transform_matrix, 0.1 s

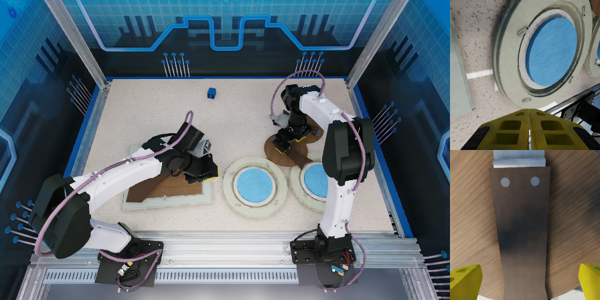R 371 -242 54, -10 -5 -99, 60 -80 -2, 73. L 213 39 119, 3 -60 -80, 8 -79 61, 0. Camera -108 4 844, 50 0 -87, 0 -100 0
right matrix: 0.794 0.600 -0.095 0.371 0.598 -0.800 -0.051 -0.242 -0.107 -0.016 -0.994 0.054; gripper: 0.073
left matrix: 0.996 0.077 0.033 0.213 0.081 -0.792 -0.605 0.039 -0.021 0.605 -0.796 0.119; gripper: 0.000

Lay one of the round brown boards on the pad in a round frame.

right matrix: 0.785 0.606 -0.129 0.368 0.607 -0.794 -0.036 -0.238 -0.124 -0.050 -0.991 0.032; gripper: 0.074
left matrix: 0.997 0.077 0.032 0.213 0.081 -0.792 -0.606 0.039 -0.022 0.606 -0.795 0.119
